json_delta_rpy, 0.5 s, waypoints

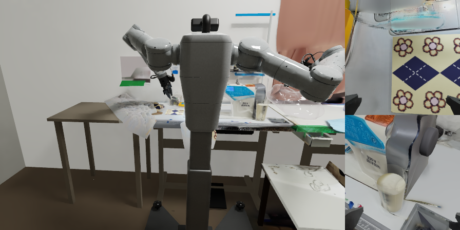R 253 -519 253, 71 37 -59, 47 -88 1, 79. L 520 196 118, 15 -36 -92, -98 5 -18, 76. Camera -946 65 439, 95 8 -30, 8 -100 0

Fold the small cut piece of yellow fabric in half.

{"left": {"position": {"x": -17.4, "y": 19.9, "z": 27.9}, "rotation": {"roll": 0.0, "pitch": 0.2, "yaw": -0.2}, "grip": 0.99}}
